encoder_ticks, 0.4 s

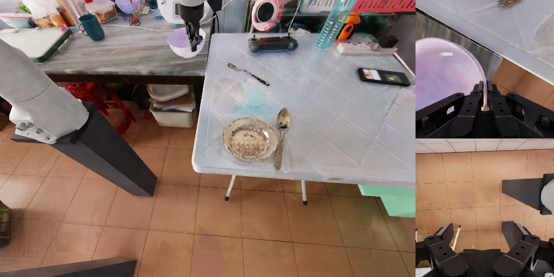R joints -1 -39 0 -154 1 112 46, 321 -252 299, -5 1 -100, -100 4 5, 85. L joints 34 10 -1 -138 24 147 -60, 412 539 116, -8 20 -98, 45 -87 -22, 5. Camera 521 -70 441, -7 54 -84, 100 7 -3
2036,1600,2053,292,2060,3322,2572,85,2433,2158,2032,482,2321,3723,1365,5

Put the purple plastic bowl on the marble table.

2036,1600,2053,292,2060,3322,2572,85,2474,2176,2085,519,2274,3673,1306,0
